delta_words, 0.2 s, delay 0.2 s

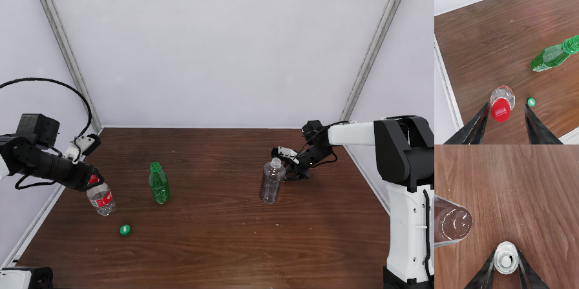R 246 625 579, -56 82 8, 18 2 98, 31. L -348 484 438, 27 83 49, 90 -3 -43, 57. Camera 645, 0 64 77, 100 0 0

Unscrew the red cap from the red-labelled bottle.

R right 0 close 31 L left 7 down 1 away 2 ccw 1 tipleft 1 close 1
